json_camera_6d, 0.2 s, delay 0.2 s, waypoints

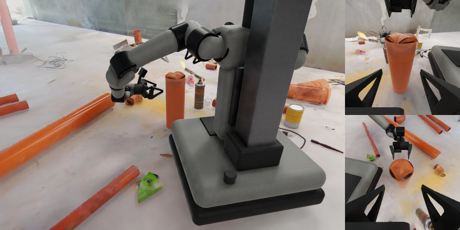R 98 -300 1237, -69 73 3, -42 -44 80, 89. L -79 -143 1218, 89 -9 44, 43 44 -79, 90. Camera 739, -1 -87 -49
{"right": {"position": [0.098, -0.300, 1.237], "rotation": [-0.591, -0.533, -0.605, -0.422, -0.435, 0.795], "gripper": 0.089}, "left": {"position": [-0.079, -0.143, 1.218], "rotation": [0.118, -0.896, -0.429, 0.433, 0.435, -0.790], "gripper": 0.090}}

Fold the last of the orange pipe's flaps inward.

{"done": true}
